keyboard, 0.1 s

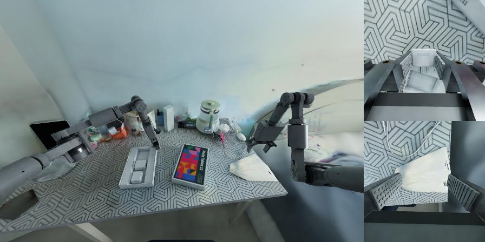R 411 533 456, 0 100 3, 100 0 0, 81. L -157 578 545, 17 98 6, 38 -1 -92, 41. Base. Camera 650, 0 58 81, 100 0 0

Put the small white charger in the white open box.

L> a20 s6 e4 x10
